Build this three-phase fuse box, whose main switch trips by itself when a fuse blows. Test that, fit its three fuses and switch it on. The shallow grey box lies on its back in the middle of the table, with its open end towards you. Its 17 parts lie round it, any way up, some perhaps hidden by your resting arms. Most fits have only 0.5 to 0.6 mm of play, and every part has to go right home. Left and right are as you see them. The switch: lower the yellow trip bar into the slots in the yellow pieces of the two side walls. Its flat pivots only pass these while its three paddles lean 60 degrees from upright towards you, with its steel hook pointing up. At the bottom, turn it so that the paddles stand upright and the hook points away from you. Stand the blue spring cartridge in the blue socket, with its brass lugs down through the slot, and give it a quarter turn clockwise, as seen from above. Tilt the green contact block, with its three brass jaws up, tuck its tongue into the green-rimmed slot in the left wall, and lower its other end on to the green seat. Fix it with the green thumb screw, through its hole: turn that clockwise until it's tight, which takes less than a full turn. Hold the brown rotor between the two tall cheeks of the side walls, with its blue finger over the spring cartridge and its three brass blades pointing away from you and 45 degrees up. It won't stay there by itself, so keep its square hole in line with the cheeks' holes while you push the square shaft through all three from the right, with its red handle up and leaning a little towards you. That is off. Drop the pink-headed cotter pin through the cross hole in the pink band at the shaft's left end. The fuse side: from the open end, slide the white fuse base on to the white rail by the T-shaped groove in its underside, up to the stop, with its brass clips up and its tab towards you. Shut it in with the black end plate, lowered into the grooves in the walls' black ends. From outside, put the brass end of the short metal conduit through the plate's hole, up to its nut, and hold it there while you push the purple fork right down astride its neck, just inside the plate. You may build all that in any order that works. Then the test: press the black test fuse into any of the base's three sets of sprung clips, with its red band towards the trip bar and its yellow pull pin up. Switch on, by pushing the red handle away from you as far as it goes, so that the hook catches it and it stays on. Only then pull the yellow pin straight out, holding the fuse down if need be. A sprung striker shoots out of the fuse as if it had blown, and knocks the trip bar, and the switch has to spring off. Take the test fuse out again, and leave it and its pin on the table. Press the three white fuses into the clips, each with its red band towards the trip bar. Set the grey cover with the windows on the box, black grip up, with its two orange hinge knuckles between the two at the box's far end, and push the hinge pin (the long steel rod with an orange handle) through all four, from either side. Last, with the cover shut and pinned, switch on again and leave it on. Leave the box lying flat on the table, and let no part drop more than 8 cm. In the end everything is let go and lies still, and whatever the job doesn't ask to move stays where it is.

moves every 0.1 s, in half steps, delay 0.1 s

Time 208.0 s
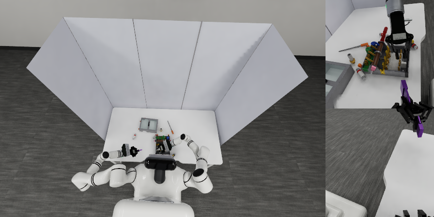C560 R492855338430570486468487594020e576774310 L453838331567568531527517405003e385756261

L568572498501496480498
L568584506495494488498
L559576510
L547564509
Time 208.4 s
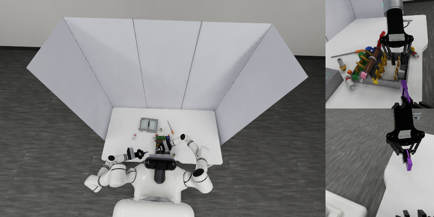C560 R492855338430570486468487594020e576774310 L467853331574558533531514406003e397773261

L530546506498498498498
L520530505
L508514504
L502504502
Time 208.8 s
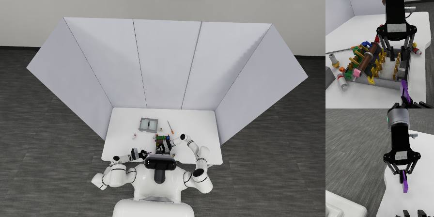C560 R492855338430570486468487594020e576774309 L473861332575558533532512406003e403780264

hold
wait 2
R484496495
R467490488500500498500
R447492481
